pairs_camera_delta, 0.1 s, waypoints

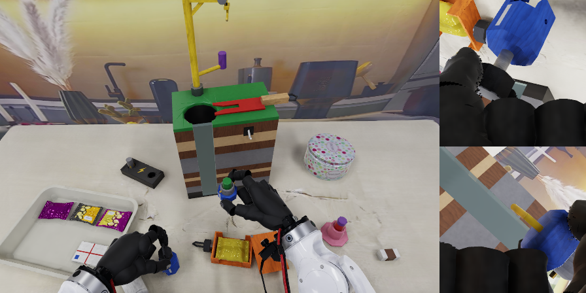R 16 101 584, -97 -4 24, -19 74 -65, 37, tips -36 -120 208, -22 -158 206, -30 -119 117, -5 -123 123, 0 -119 94. L -118 231 579, 81 24 53, -26 -66 70, 25, tips -4 123 219, 0 151 207, -11 112 130, -3 124 111, 16 121 105. Camera 673, -4 -69 -72

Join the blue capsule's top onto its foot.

R: position x=+0 y=+0 z=+0 rotation rx=-0.1 ry=+0.1 rz=+0.1 grip=-37 thumb thumb_x=+0 thumb_y=+0 thumb_z=+0 index index_x=+0 index_y=+0 index_z=+0 middle middle_x=+0 middle_y=+0 middle_z=+0 little little_x=+0 little_y=+0 little_z=+0 | L: position x=+21 y=-83 z=-41 rotation rx=-1.6 ry=+10.4 rz=+7.7 grip=-25 index index_x=+0 index_y=+0 index_z=+0
